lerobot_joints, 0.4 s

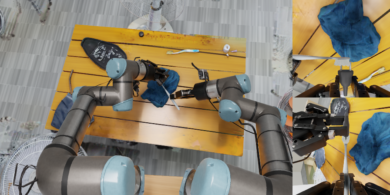R joints 78 -87 130 -107 -38 -223, 392 -7 132, -10 82 -56, 26 -52 -81, 11. L joints -83 -92 -131 -31 55 -310, 491 46 144, 30 -54 -78, 77 62 -13, 26. Camera 73 -2 1207, 27 10 -96, 13 -99 -7
{"right_j1.pos": 78.0, "right_j2.pos": -87.0, "right_j3.pos": 130.0, "right_j4.pos": -107.3, "right_j5.pos": -38.2, "right_j6.pos": -222.7, "right_grip.pos": 13, "left_j1.pos": -83.1, "left_j2.pos": -91.8, "left_j3.pos": -130.6, "left_j4.pos": -31.1, "left_j5.pos": 54.7, "left_j6.pos": -309.6, "left_grip.pos": 29}

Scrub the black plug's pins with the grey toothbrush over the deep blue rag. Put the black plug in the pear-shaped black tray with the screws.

{"right_j1.pos": 80.0, "right_j2.pos": -84.3, "right_j3.pos": 128.2, "right_j4.pos": -110.6, "right_j5.pos": -37.3, "right_j6.pos": -219.8, "right_grip.pos": 0, "left_j1.pos": -83.1, "left_j2.pos": -91.8, "left_j3.pos": -130.5, "left_j4.pos": -31.1, "left_j5.pos": 54.7, "left_j6.pos": -309.7, "left_grip.pos": 0}
